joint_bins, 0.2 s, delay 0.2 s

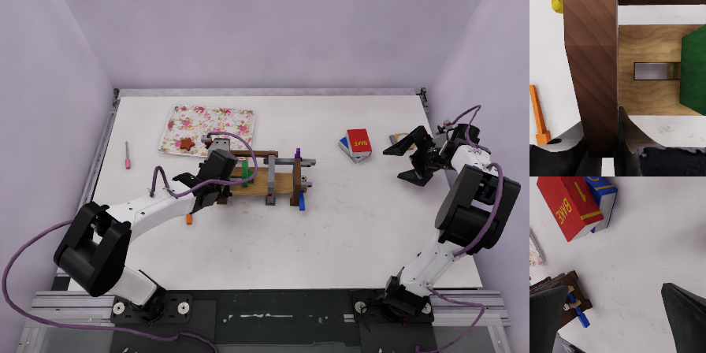R joints -26 105 70 -30 -39 24, 392 -367 95, 59 41 -70, -43 -58 -69, 86. L joints -35 85 49 -15 -24 -25, 320 147 85, 71 -1 -70, -2 -100 -1, 14. Camera -189 24 952, 53 -1 -85, 0 -100 0

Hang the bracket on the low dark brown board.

124 127 135 107 141 109 255 128 128 128 128 128 128 0
